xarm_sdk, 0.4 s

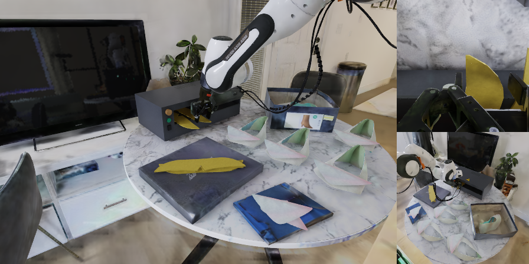R 798 71 78, 31 -1 -95, 3 100 0, 61. Camera 144 627 445, 69 -56 -45, -64 -77 -2
arm.set_servo_cartesian([797.5, 70.8, 77.7, -179.8, 18.3, 178.3])
arm.set_gripper_position(591)

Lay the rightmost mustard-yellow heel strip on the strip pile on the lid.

arm.set_servo_cartesian([812.0, 71.9, 69.6, -179.8, 20.0, 177.9])
